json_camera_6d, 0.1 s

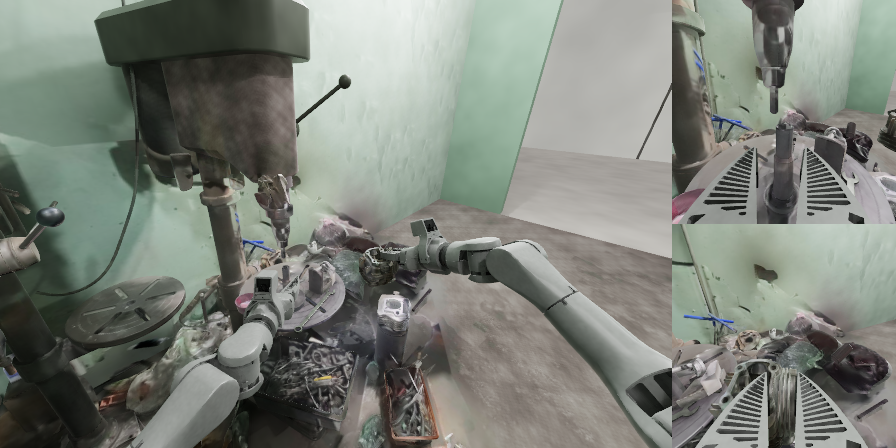R 168 92 855, -39 7 92, 90 -15 40, 35. L -148 162 783, 4 -22 98, 100 2 -3, 59. Base. Camera 546, 1 -91 -42
{"right": {"position": [0.168, 0.092, 0.855], "rotation": [-0.163, -0.987, 0.003, 0.905, -0.148, 0.400], "gripper": 0.035}, "left": {"position": [-0.148, 0.162, 0.783], "rotation": [0.012, -0.976, -0.218, 0.999, 0.019, -0.032], "gripper": 0.059}, "base": [0.000, 0.000, 0.000]}

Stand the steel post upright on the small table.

{"right": {"position": [0.167, 0.092, 0.855], "rotation": [-0.162, -0.987, 0.005, 0.904, -0.147, 0.401], "gripper": 0.000}, "left": {"position": [-0.145, 0.161, 0.784], "rotation": [0.014, -0.975, -0.220, 0.999, 0.022, -0.034], "gripper": 0.016}, "base": [0.000, 0.000, 0.000]}
